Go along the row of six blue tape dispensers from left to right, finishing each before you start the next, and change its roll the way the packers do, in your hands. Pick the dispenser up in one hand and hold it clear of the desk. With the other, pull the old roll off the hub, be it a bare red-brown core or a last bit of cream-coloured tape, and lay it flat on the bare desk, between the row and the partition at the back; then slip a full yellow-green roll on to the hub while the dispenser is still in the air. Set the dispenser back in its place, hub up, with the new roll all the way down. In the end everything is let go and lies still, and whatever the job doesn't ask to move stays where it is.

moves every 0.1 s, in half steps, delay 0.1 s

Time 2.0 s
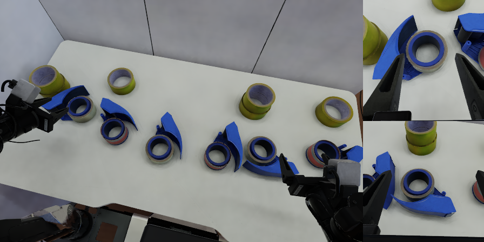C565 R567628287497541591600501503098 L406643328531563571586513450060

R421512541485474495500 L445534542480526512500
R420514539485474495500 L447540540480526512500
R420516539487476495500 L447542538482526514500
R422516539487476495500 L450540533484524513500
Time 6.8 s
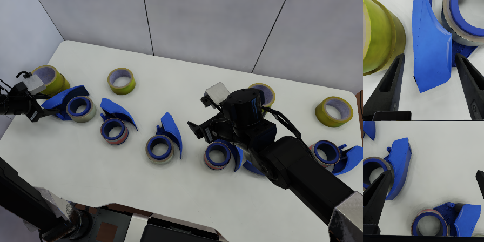C565 R514632315456563564582500557098 L390664339536581547564515424060

L502502500500502498460
L500500500500500500460
L500498500500500500462
L500498500500500500462
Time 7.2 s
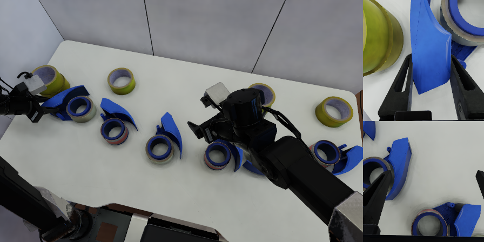C565 R514632315456563564582500557098 L390665338537581546564514424039

L500498502502500500462
L500480500
L500460498504500499490
L504440497505502493490
L509426496508504488490
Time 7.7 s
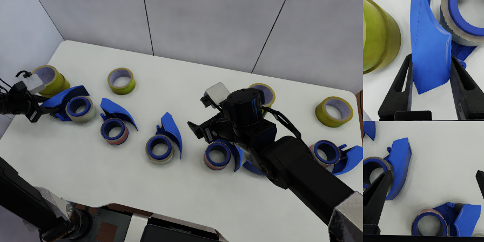C565 R514632315456563564582500557098 L391661337540580544563511423039

L523428495505504487490
L537432492503504487490
L553444489502506491490
L565456489502506498490
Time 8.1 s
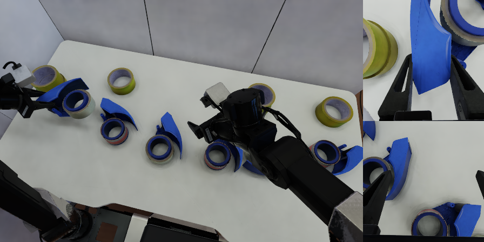C565 R514632315456563564582500557098 L397649335547577543562506422039

L572466491502506502490
L574474493503506504490
L576480494505506503490
L578486494505506503490
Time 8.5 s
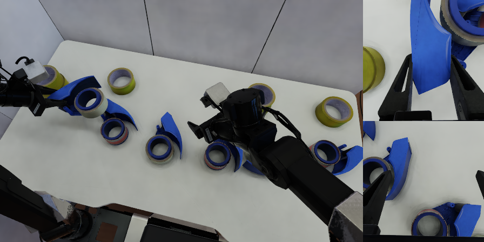C565 R514632315456563564582500557098 L411645334547578542560507420039

L578490494503506505490
L581492495503506505490
L581494495503506505490
L581496495505506505490
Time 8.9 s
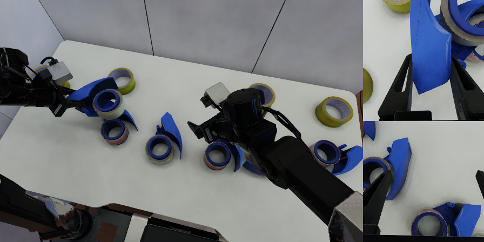C565 R514632315456563564582500557098 L426645333544580541558509419039

L581496495505508503490
L580494494505508503490
L579492496505506503490
L581490495504506501490
